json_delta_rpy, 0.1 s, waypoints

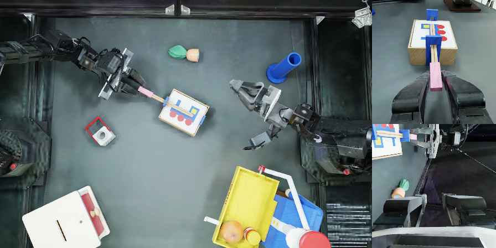R 159 -141 177, 50 83 -24, 12 21 97, 21. L 172 91 51, -46 -84 -30, -89 45 8, 14. Camera -7 3 835, 11 -4 -99, -1 -100 4

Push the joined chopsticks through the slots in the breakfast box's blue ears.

{"right": {"position": {"x": 0.2, "y": -2.1, "z": -4.1}, "rotation": {"roll": -0.5, "pitch": 0.0, "yaw": 0.7}, "grip": 0.34}, "left": {"position": {"x": -3.9, "y": -16.1, "z": 0.0}, "rotation": {"roll": -0.2, "pitch": -0.3, "yaw": -0.2}, "grip": 0.00}}
